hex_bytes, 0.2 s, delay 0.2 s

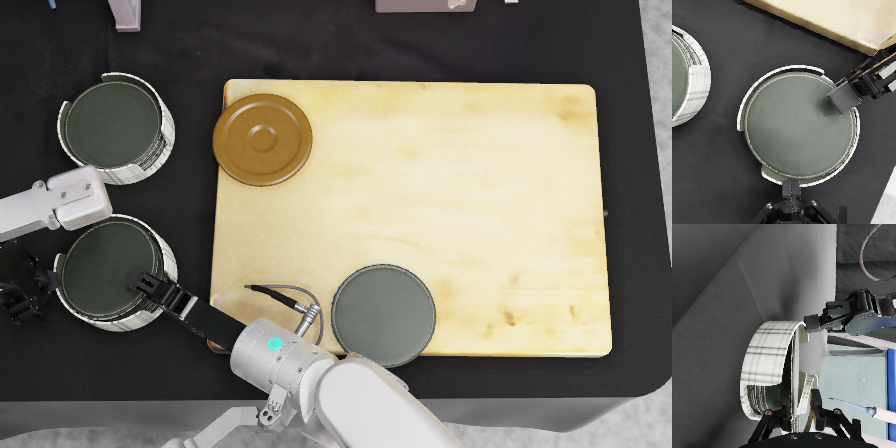R -198 818 185, -80 34 49, -29 -94 18, 19. L -301 829 194, 24 97 10, 40 0 -92, 0. Camera 873, -2 96 29, 100 2 0

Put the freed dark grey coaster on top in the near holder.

8058816EB8027FA80EB5D800800800800800800FFF
